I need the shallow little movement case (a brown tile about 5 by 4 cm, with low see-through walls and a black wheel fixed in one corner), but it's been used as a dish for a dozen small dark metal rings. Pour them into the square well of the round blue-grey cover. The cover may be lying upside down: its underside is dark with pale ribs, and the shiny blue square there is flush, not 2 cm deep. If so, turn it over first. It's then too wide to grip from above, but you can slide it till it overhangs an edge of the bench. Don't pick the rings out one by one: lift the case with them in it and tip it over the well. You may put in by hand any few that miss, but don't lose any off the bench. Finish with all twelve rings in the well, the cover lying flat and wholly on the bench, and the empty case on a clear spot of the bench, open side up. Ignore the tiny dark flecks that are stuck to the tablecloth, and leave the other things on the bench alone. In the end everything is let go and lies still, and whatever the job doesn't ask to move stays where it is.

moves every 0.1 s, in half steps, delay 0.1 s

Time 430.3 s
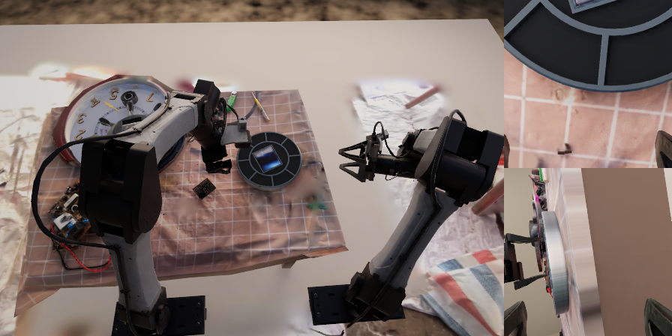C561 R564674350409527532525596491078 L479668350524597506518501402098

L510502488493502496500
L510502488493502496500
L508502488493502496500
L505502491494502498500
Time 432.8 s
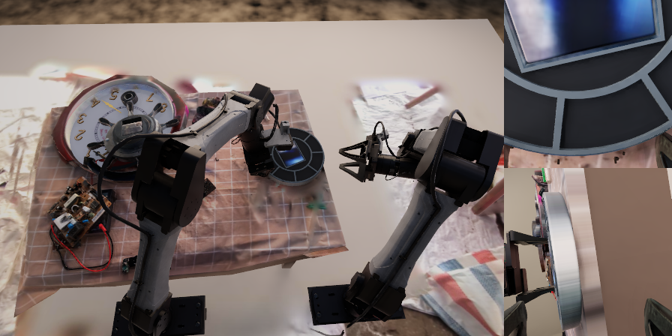C561 R564673350409525532524597491078 L506672349521598501520497402098

L558504515500492506500
L553504518500492506500
L542506512500492506500
L515498505499492504500
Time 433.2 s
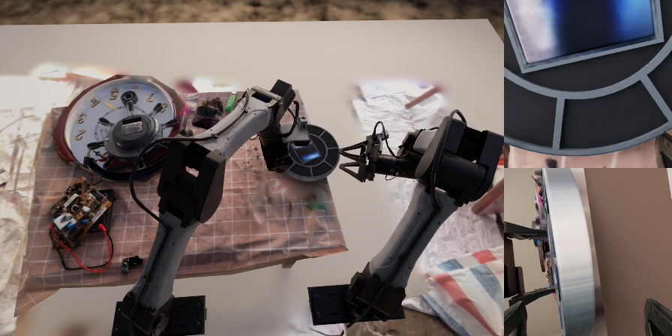C561 R564673350409525532524597491078 L519672353522598502520498402098

L495490503499492504500
L477460500501494498500
L469430499505494491500
L461388499507494483500
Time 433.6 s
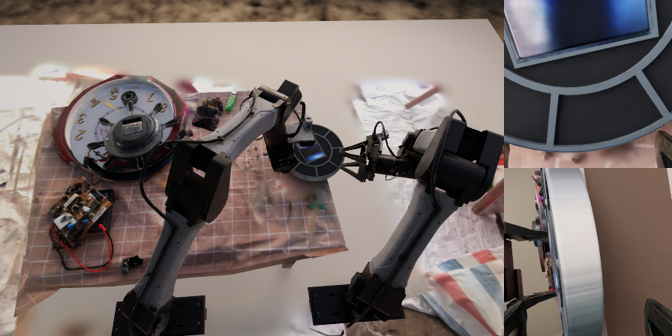C561 R564673350409525532524597491078 L521672351521598500520496402098

L452348500511494476500
L453326505514496473500
L455332497512498474500
L463372491508500479500
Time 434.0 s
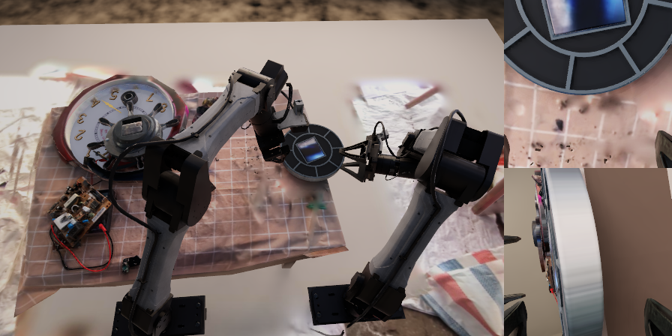C561 R564673350409525532524597491078 L516657352529596503523497403098

L474404490506500485500
L482438490505500491500
L489454495504500493500
L490460499506500493500
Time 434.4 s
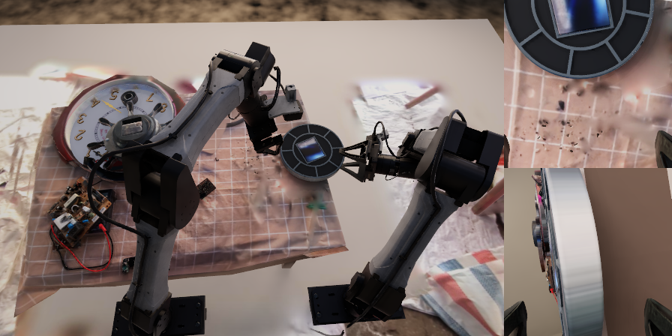C561 R564673350409525532524597491078 L512644350536593503522495403098

L491462503508498494500
L489462507510498495500
L489462507509498497500
L489462507509496497500
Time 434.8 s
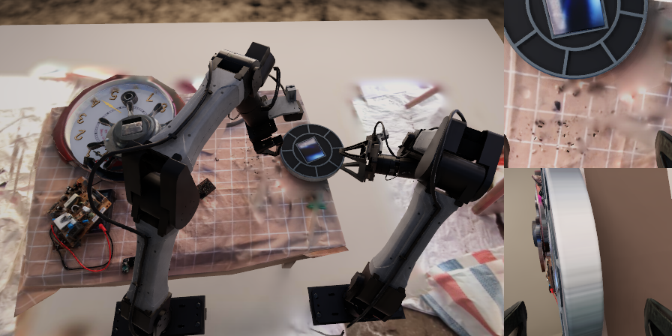C561 R564673350409525532524597491078 L512644349536593502521493403098

L489462509509496497500
L489466509509496497500
L489466509509496497500
L489468509509496497500
L489468509509496497500
L489468509509496497500
L489468507509496497500
L489468507509496497500
L490470505509496497500
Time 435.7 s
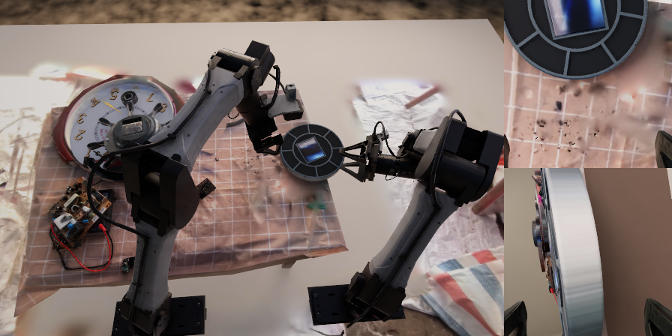C561 R564673350409525532524597491078 L512643350537593502521494402098

L490472505507498496500
L490476505507498498500
L490480505507498498500
L492480506507498498500
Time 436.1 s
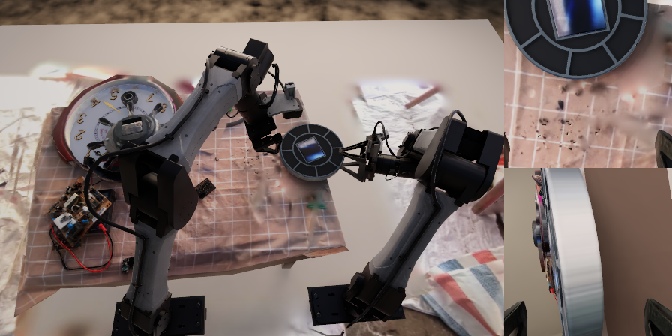C561 R564673350409525532524597491078 L512642350537593503522495402098

L493480504507498498500
L493480504507498498500
L493480504507498498500
L493480504507498498500
L493480504507498498500
L493482504505498497500
L494488505
L497498503
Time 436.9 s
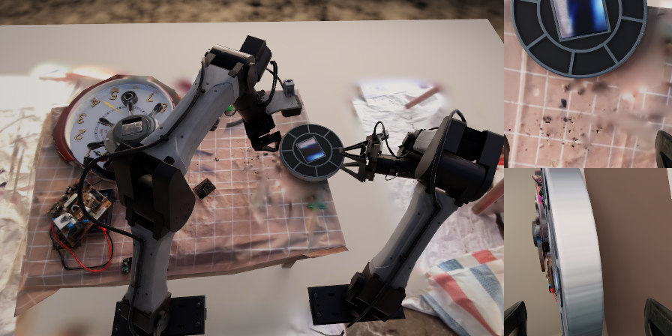C561 R564673350409525532524597491078 L511639350538592506522497403098

L499504502
L501504502
hold
R493500504 L491508495502498499492
R485500508 L480512490504494495492
R473498513 L457518477506488487487
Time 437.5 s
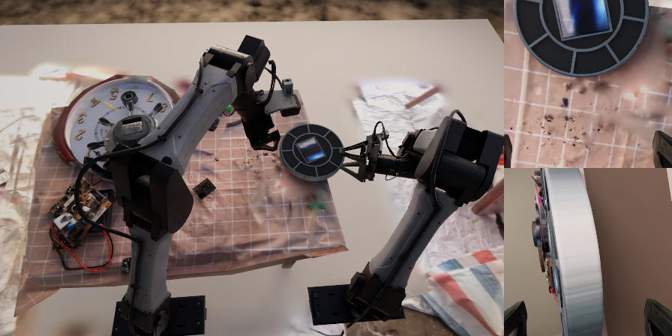C561 R564673351409526533524597491078 L510640349538592506523497403093

R464496516 L444512479512484481491
R461492513 L453506488516484480495
R472478517504500499473 L459502498519484477492
R485466516507502498473 L462510495521484473492
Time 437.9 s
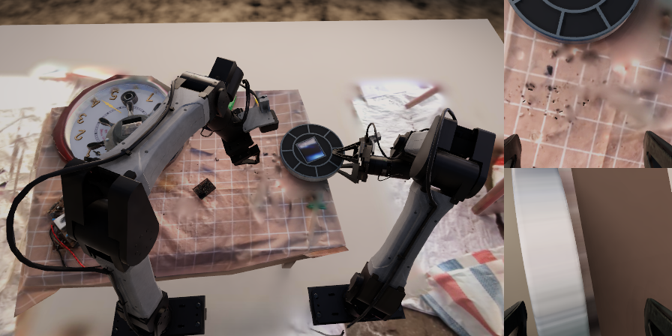C561 R560677351409526531523596487071 L499643342542590510530497405080

R491460516509502497486 L454520486516482473500
R491456510507500498467 L446518484518480474492
R491454508507500498467 L449512489521482473492
R490452505506500500483 L451512490521484473500
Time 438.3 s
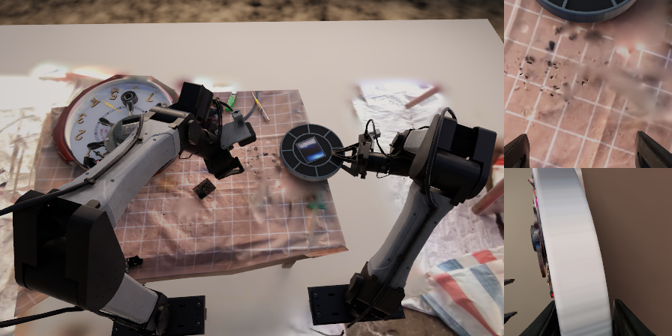C561 R559673353409525534522597489031 L488648336549585520539499408069

R492466498500496494474 L451514490519484472500
R493470494498496491476 L450518487519484472500
R494474492497494489478 L450520485518484474500
R496480493498494485479 L451524483519484472500
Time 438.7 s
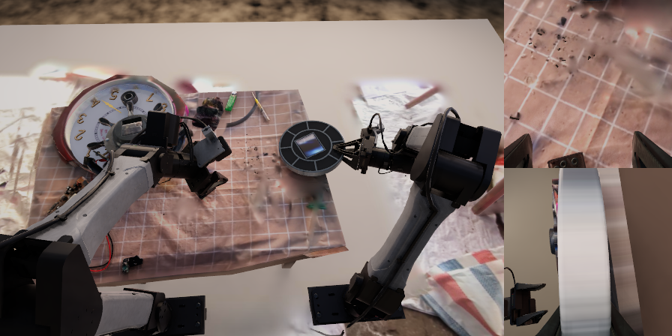C561 R559667355409519536517598491022 L477652330555577532550500413067

R496480493498494485479 L452526486519486472500
R495480494500494487479 L453526488518486474500
R492476493500494485490 L455532491520486475500
R490472493503494482490 L459538492522488475500
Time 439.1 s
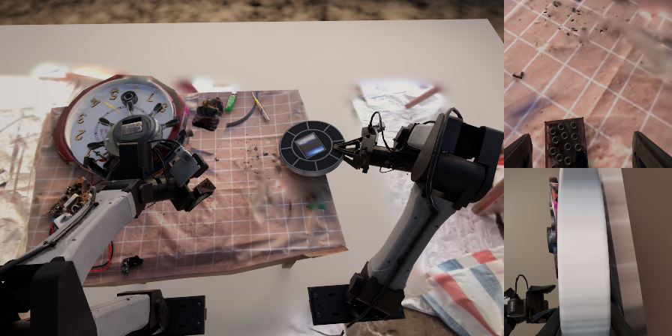C561 R559666354409522535519598490022 L466659325559568543560498420067

R490472493503494482490 L470530495519492478500
R483456487510492472490 L482522503518496482500
R476444482515492465490 L491518510517498486500
R469426478519490456490 L495516509512500489500
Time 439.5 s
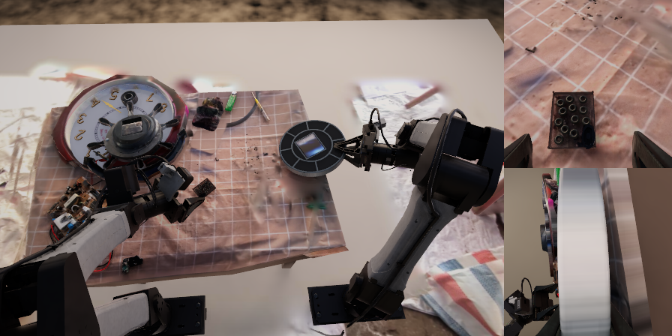C561 R558663353410529533527596491022 L460664323561559552566498425067

R468414482525488449490 L500510506507502492500
R470416483526488447490 L503502509506502495500
R471424479524490447490 L505504506
R470436474522492448490 L504508501
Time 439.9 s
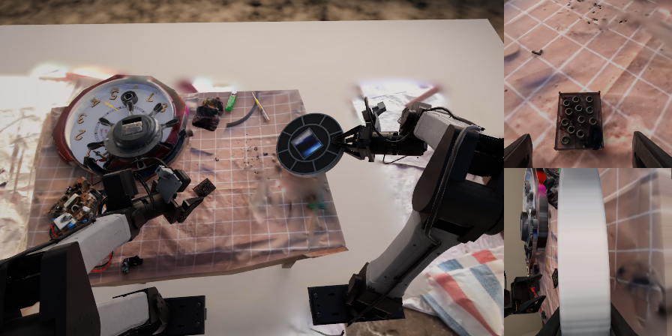C561 R553650350417545532549587505022 L459665324562555555566500425067

R468442474522492448490 L505510497497502495500
R468448476524492447490 L505510497495502494500
R469454476524494447490 L505512497495502494500
R472462475526494447490 L505512497495502494500
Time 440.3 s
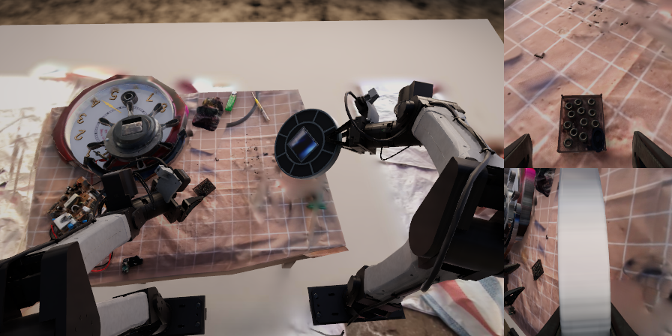C561 R547640345428561532568572517022 L459664324563555556566501425067

R475466478527496445490 L505512497495502496500
R477470481529496444490 L503512497495502496500
R476472482531496445490 L503512497495500496500
R477474485533496445490 L503512497495500496500
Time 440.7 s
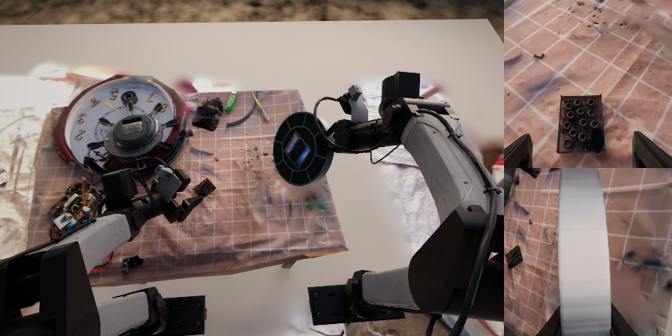C561 R540636340442574534581551528022 L460664324563555555566501425067

R481476488533498445490 L503512497495500496500
R482478490535498446490 L503512497495502496500
R483478493537500446490 L503512497495500496500
R485480494539500447490 L503512497495500496500
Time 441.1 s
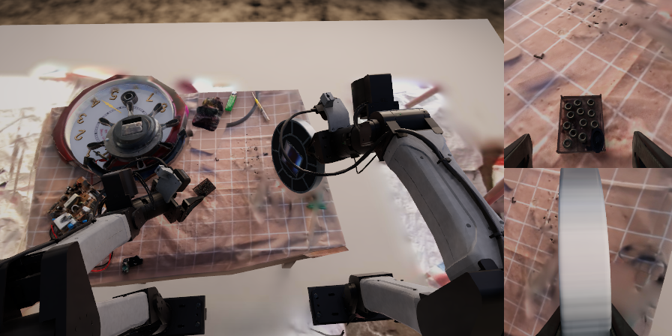C561 R534634335457583536588529539022 L460664324563555555566501425067

R485478495541502447490 L503512497495500496500
R486478498543502448490 L503512497495502496500
R487476500544504450490 L503512497495502496500
R489478503546504451490 L503512497
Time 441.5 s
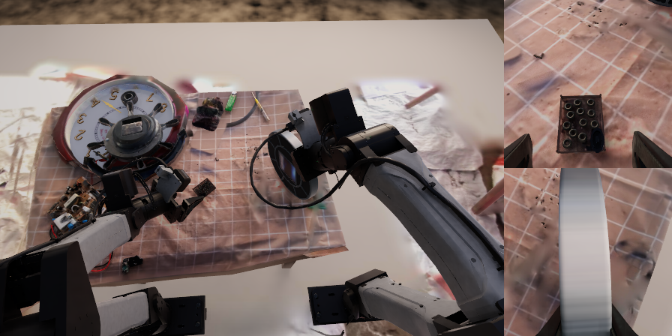C561 R527635328476587542587501549022 L460664324563555555566501425067

R489478503547506453490 L502510499
R491484502547506453490 L502508499
R493488502548506452490 L502508499
R496494501548508452490 L502508499
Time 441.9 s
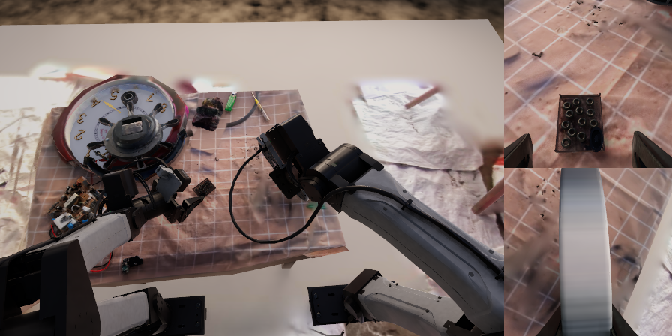C561 R520636323494584553578471556022 L460665324563555555566500425067

R494500500548508452490 L502508499
R491506502547508453490 L502508499
R492510500547506455490 L502508499
R493518496545506455490 L502508499
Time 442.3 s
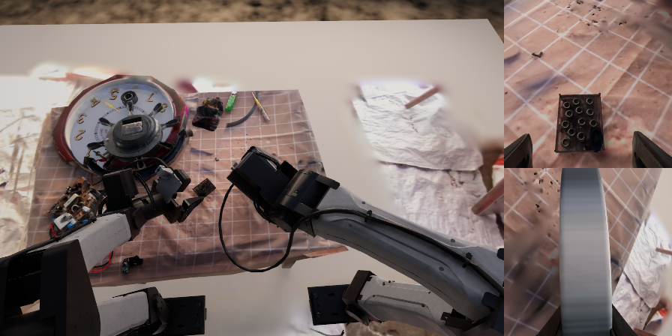C561 R515640319510575565563444555022 L460665324563555555566500425067

R492522493544504457490 L502506499
R490530491546502457490
R491538489545500459490
R491542487542500462490
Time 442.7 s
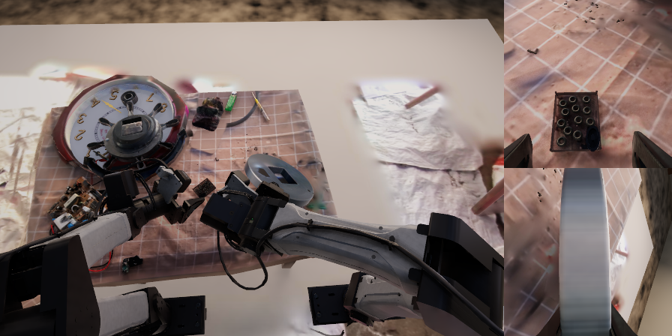C561 R511648315525560576542423548022 L460666323564555554565498424067

R491540487537498467490
R493530489532500478490
R495526490525500486490
R495520490521500492490
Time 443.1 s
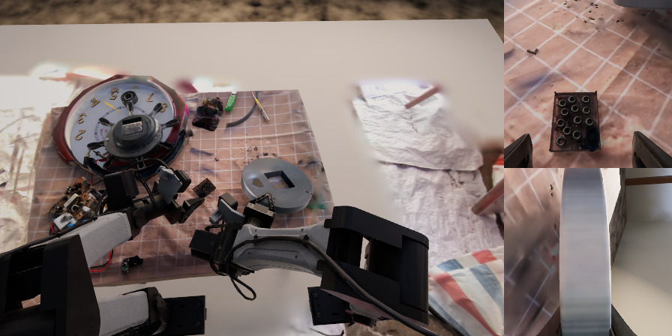C561 R508656313533542585521409536022 L460666323564555554565498424067

R494516492517498492490
R494514492514498496490
R494512492511500497490
R494508492509500498490
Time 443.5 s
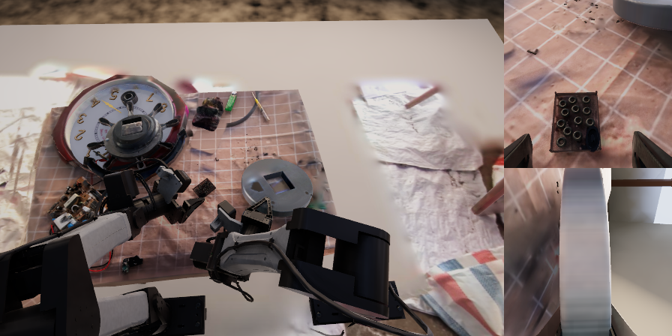C561 R507659312535533588513406530022 L460666323564555554565498424067

R494510492509500498490
R494510492508498500490
R495512490507498498490
R494510492506498500490
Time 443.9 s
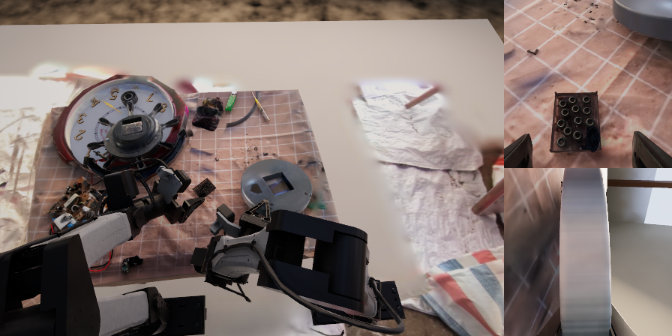C561 R507661311536528589508404527022 L460666323564555554565498424067

R496506493
R495502494502500507490
R495500494502500507490
R495502494500500506490
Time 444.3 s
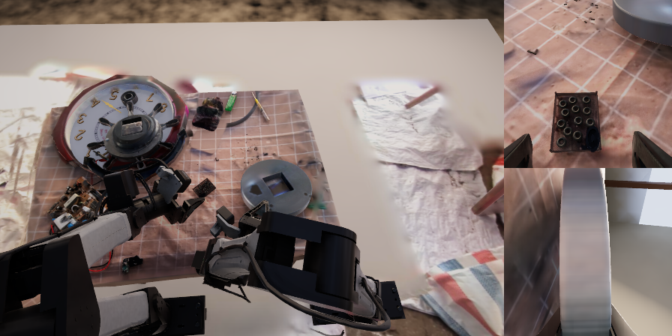C561 R507662311536526590506404525022 L460666323564555554565498424067

R495502494500500506490
R495502494500498506490
R495502494
R495502494
R495502494500498506490
R495502494500498506490
R495502494502498507490
R497502495502498507490
R497502495502498507490
R497502495500500506490
R495502494502500507490
R495502494502498507490
R497500495
R497502495
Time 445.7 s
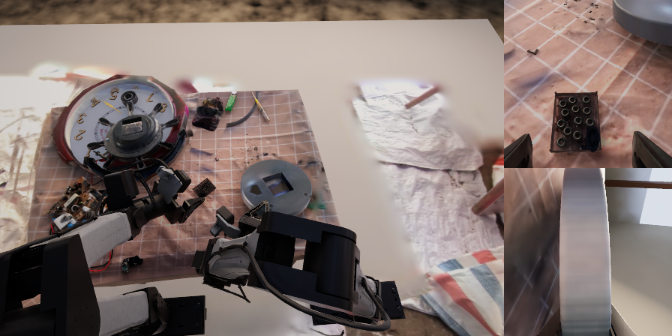C561 R507662311536526589507404525022 L460666323564555554565498424067

R497502495
R495502494
R495502494
R497502495
R497502495
R497502495
R497502495
R497504497498498506518 L504508507
R496504499493500508518 L508516515
R497508503485500510530 L514532523
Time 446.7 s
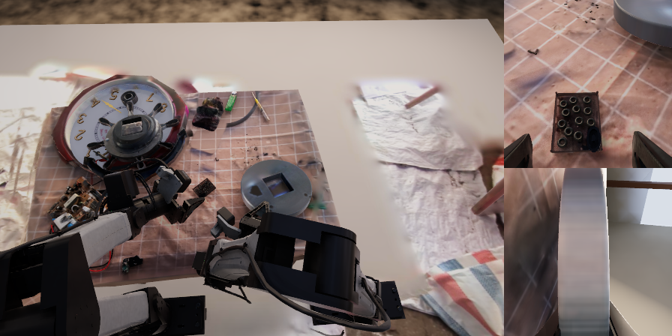C561 R507664310536528589508404527030 L460666324564555554565498424067

R499498510482498511516 L517540528
R497496510478498512513 L514542525
R495498511475498514505 L506540521505494504500
R490500497474498511500 L500532515507494504500
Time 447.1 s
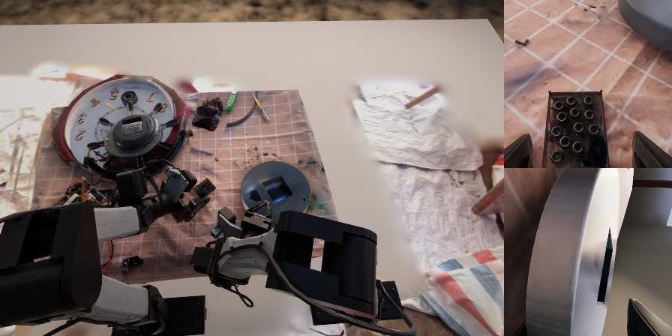C561 R507667310534542584514409540056 L462673327566554552564496423067

R491500483470496510500 L501536504501494504500
R490486472472496510500 L500536492495494503500
R492478464472498510500 L501534484491494503500
R511450476481500507500 L500534479488494505460
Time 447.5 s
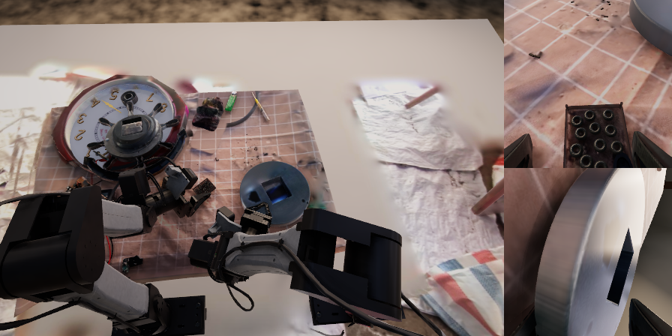C561 R505668307530558576520418554058 L463673330566550556564501424067

R526422491489500501500 L500534479486494506460
R530416503 L500536477486496506460
R543416517 L500534477486496506460
R558422530504500495500 L500534477486496506460
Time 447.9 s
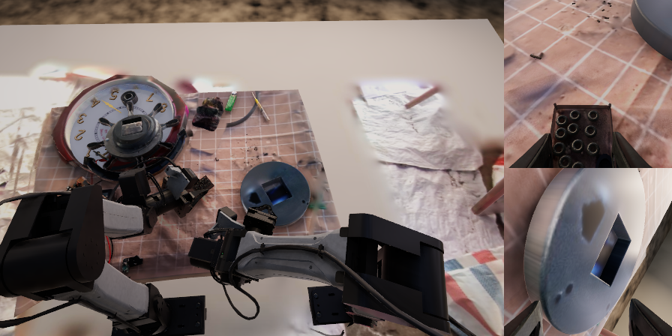C561 R507661303526566571523425562058 L463673331566549557565501424041

R570420537506500493500 L500534477486496506460
R560436530507500492500 L500534477486496506490
R564448531505498489500 L500528479486496504490
R571458536504498487500 L502520480489496503490
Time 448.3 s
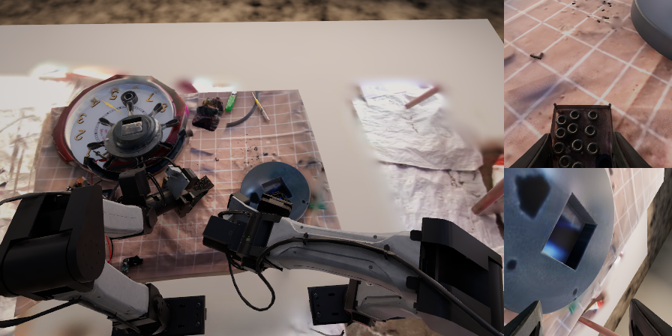C561 R514651307525567570526426561058 L463673331566549557565501424041

R585454544505498489500 L504512480489496501490
R564454538508498494500 L504512480489496501490
R559458540508496494500 L507494483490500499490
R562464543506494493500 L508478486493502496490
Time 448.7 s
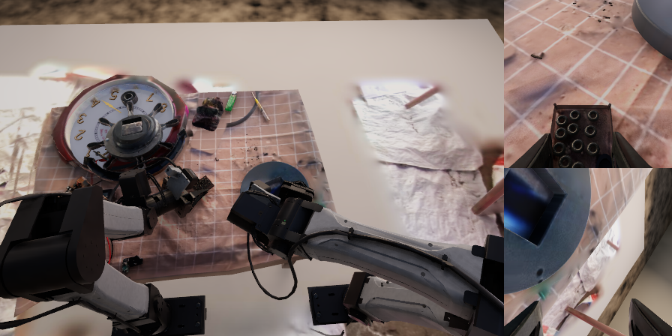C561 R525647312528567569525425562058 L463673331565549557565502424041

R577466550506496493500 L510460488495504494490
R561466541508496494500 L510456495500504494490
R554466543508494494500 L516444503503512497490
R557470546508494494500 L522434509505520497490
